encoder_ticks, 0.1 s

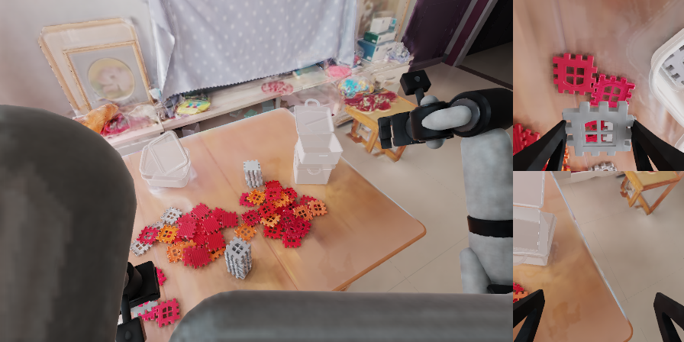R joints -3 23 10 -139 35 89 19, 546 -271 318, 73 -13 -68, 2 -98 21, 89. L joints -35 92 -80 -120 -65 -18 -34, 236 310 92, 0 0 -100, -41 91 0, 52. Torso joints 700. Base. Camera 63 61 681, 69 1 -72, 2 -100 0
2013,2310,2165,469,2450,3063,2269,89,1646,3091,1135,677,1307,1844,1659,52,700,0,0,2048

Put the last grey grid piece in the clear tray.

2013,2310,2165,469,2450,3063,2269,89,1658,3137,1110,673,1343,1893,1690,46,700,0,0,2048
